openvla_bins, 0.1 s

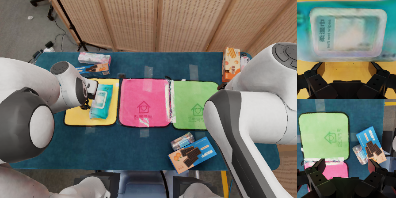R 249 44 571, 2 35 93, -5 93 -35, 85. L -325 3 903, 2 37 93, -11 92 -36, 85. Camera 864, -1 -37 -93

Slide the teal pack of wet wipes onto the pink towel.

128 128 128 128 128 128 255 145 130 127 128 127 123 255
